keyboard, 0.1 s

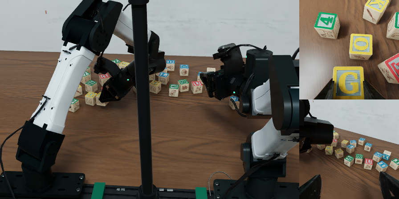R 173 504 898, -44 18 88, 88 -8 46, 67. L -138 649 1002, -67 72 18, 34 8 94, 30. Camera 695, 0 55 84, 100 0 0

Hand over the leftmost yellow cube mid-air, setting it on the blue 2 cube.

R> x1 L> d2 r5 k1 l4 x11
